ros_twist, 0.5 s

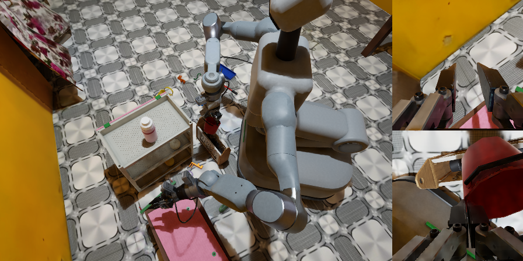R 208 52 317, -19 15 -97, 58 -78 -24, 3. L 443 545 353, 82 39 -41, 17 -86 -49, 23. Camera 208 707 1366, 9 -49 -87, -98 -18 0

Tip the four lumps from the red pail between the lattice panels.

right_twist: {linear: {x: -0.045, y: -0.222, z: -0.050}, angular: {x: -0.41, y: 0.03, z: 0.23}}
right_gripper: {position: 0.000}
left_twist: {linear: {x: 0.000, y: 0.000, z: 0.000}, angular: {x: 0.00, y: 0.00, z: 0.00}}
left_gripper: {position: 0.024}
